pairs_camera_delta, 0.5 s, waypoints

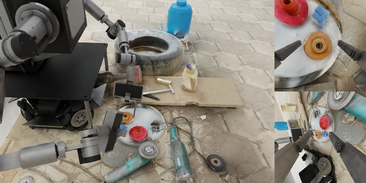R -66 167 996, 29 12 95, -29 96 -3, 45. L -66 123 1275, -14 96 26, -99 -14 -2, 91. Camera 970, 0 -77 -64

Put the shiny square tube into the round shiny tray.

R: position x=+0 y=+0 z=+0 grip=-1 | L: position x=+7 y=-58 z=-25 rotation rx=-0.1 ry=+0.3 rz=-0.5 grip=-40
